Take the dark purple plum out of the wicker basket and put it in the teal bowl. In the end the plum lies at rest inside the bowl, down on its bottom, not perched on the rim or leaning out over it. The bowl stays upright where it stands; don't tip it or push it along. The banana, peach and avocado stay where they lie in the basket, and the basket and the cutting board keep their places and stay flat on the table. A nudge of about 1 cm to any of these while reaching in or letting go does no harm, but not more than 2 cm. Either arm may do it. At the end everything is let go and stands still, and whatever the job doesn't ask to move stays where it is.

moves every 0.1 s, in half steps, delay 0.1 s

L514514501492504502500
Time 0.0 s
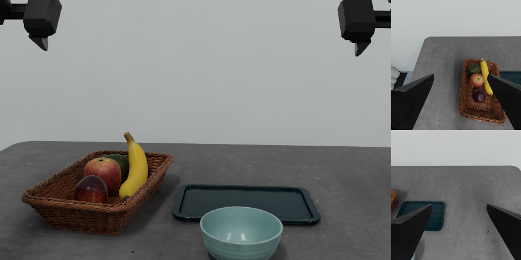C514 R575511418501563578600502497086 L426510427506562578600501491087

L528526501486508505500
L544542500478514507500
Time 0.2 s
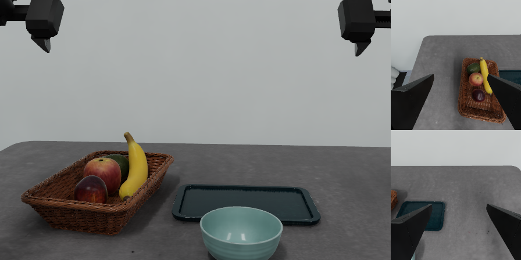C514 R575511418501563578600502497086 L429512427508566574599501488087

L550552502472518509500
L552558502470518509500
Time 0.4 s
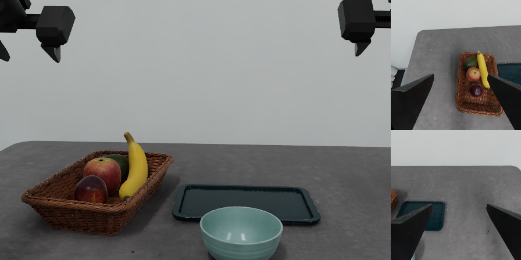C514 R575511418501563578600502497086 L434518428510573567598503482087

L552560500470518509500
L548562500470518509500
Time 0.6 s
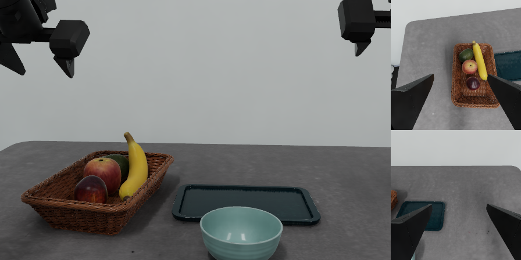C514 R575511418501563578600502497086 L439524427512580559597504476087

L546562502470518509500
L542566502470518509500
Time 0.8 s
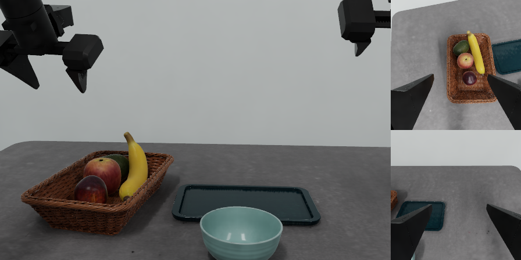C514 R575511418501563578600502497086 L443530427512586549595504470087

L540568500470520509500
L536570498470520509500
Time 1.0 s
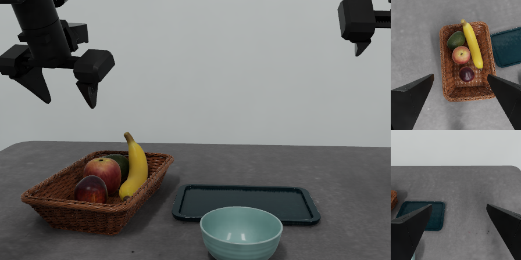C514 R575511418501563578600502497086 L448537427512591539593504463087

L532570499472518509500
L524574499470518509500
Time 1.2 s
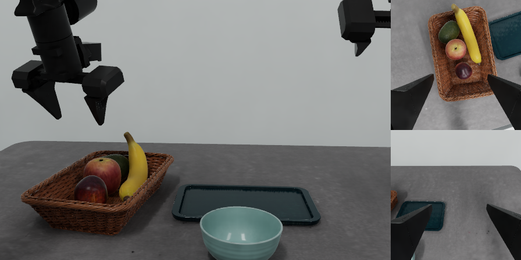C514 R575511418501563578600502497086 L451544427511595529590503457087

L520576499470518509500
L512566499478514507500
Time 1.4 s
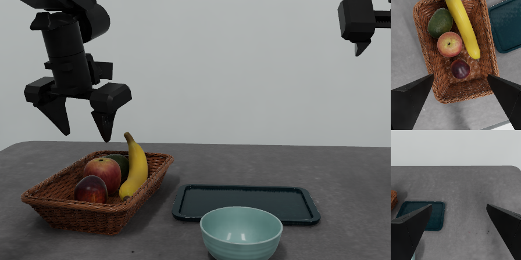C514 R575511418501563578600502497086 L452550427510597521588501453087

L506556500488510505500
L502530500496504502500
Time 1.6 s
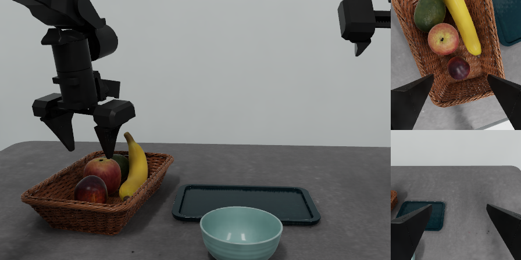C514 R575511418501563578600502497086 L453558426508599513586499448087

L502510502
hold
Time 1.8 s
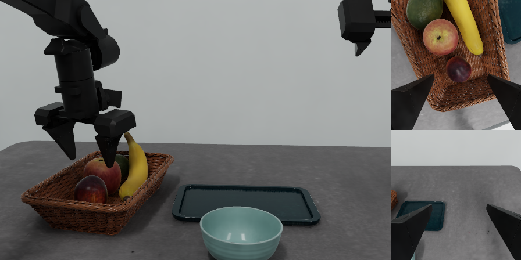C514 R575511418501563578600502497086 L453560426508599512585499448087

hold
hold
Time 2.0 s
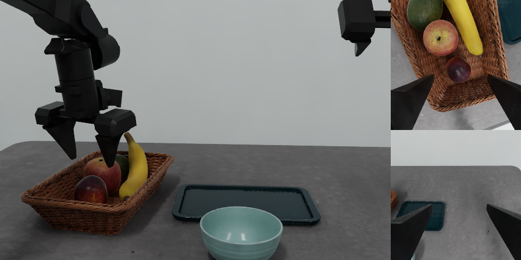C514 R575511418501563578600502497086 L453559426508599512585499448087

hold
L498516500500500498495
L494536498500500500495
L494554498
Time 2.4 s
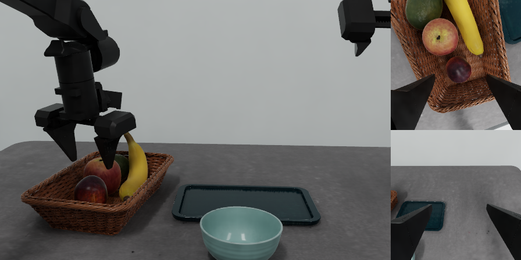C514 R575511418501563578600502497086 L453563426508599512586499448079

L498560500
L500556500
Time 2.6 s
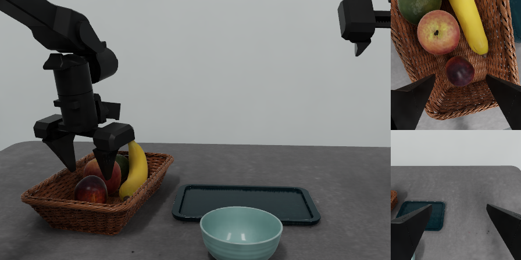C514 R575511418501563578600502497086 L453567426508599512586499448081

L498550500
L498534500
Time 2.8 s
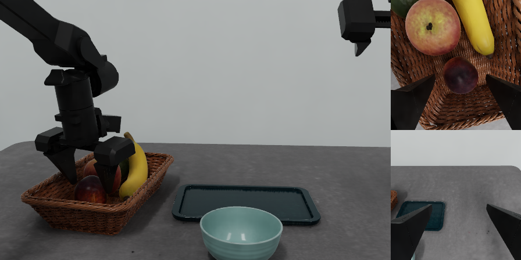C514 R575511418501563578600502497086 L453574426508599512586499448081

L500526500
L500512500500500500495
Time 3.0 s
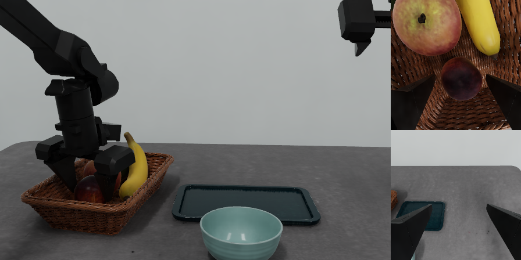C514 R575511418501563578600502497086 L452576426508599512585499448081

L500504500500500500495
L500500500500500500490
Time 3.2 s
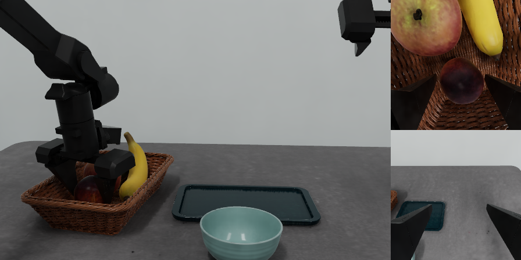C514 R575511418501563578600502497086 L453577426508599512585499448073

L500500500500502500490
L500500500500502500490
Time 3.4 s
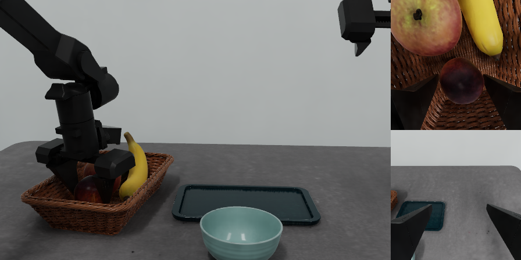C514 R575511418501563578600502497086 L452577426508599512585499448061

L500500500500500500490
L500500500500500500490
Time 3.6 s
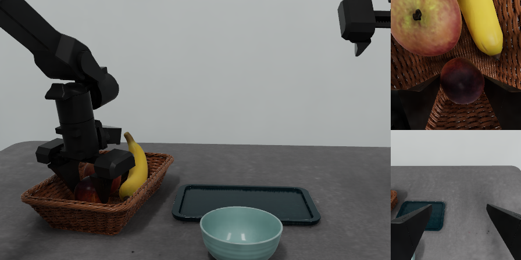C514 R575511418501563578600502497086 L452577426508599512585499448060

L500500500500500500490
L500500500500500500490
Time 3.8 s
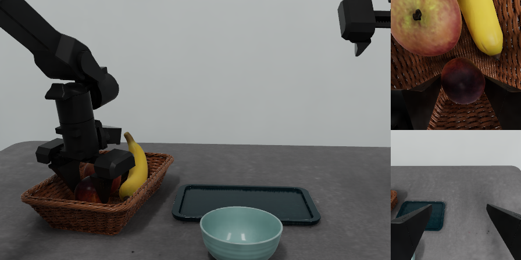C514 R575511418501563578600502497086 L452577426508599512585499448058

L500500500500500500495
L500500500500500500495
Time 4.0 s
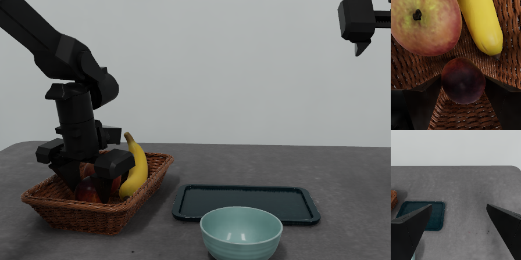C514 R575511418501563578600502497086 L452577426508599512585499448058

L500500500500500500495
L500500500500500500505
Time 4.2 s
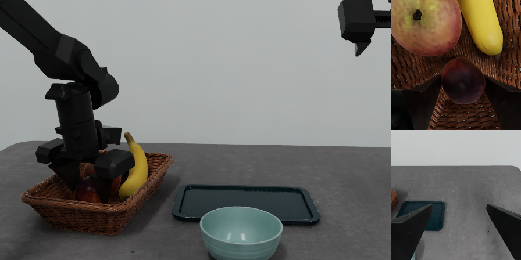C514 R575511418501563578600502497086 L452577426508599512585499448058

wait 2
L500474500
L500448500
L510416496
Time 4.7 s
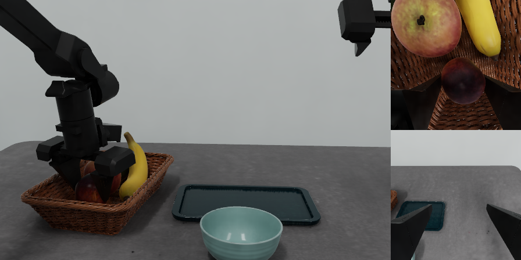C514 R575511418501563578600502497086 L453572426508599512585499448051

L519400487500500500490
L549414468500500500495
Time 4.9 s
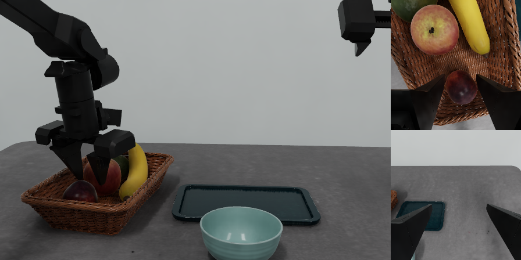C514 R575511418501563578600502497086 L455563425508599512585499447046

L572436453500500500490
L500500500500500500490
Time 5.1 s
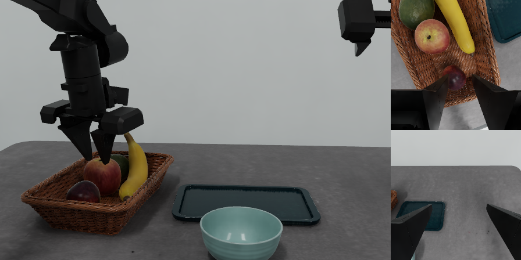C514 R575511418501563578600502497086 L462556421508599511585499447042

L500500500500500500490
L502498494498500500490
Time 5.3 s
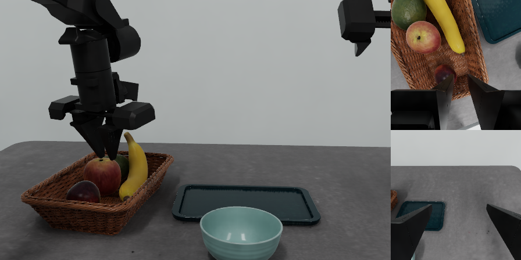C514 R575511418501563578600502497086 L458558424508599512585500447031

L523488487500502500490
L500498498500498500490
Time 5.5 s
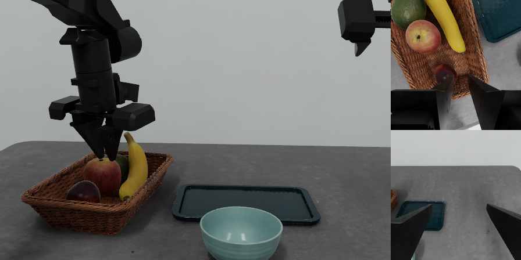C514 R575511418501563578600502497086 L462556420508599511585498448007

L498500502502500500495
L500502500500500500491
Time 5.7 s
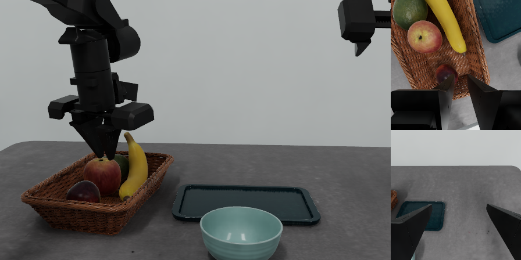C514 R575511418501563578600502497086 L461556421507599512585500447000

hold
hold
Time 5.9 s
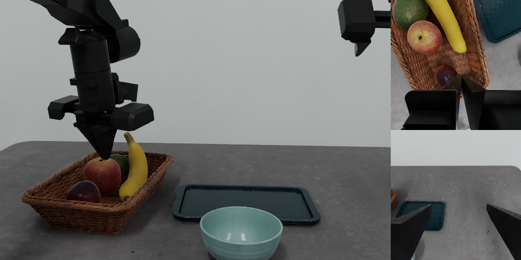C514 R575511418501563578600502497086 L461556421508599512585500447007

L500500500500500500494
L500500498500500500495
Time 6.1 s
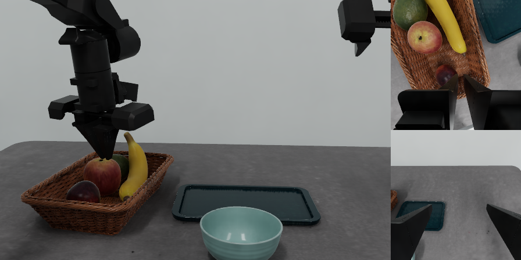C514 R575511418501563578600502497086 L461556421508599512585500447006

L500500500500500500495
hold
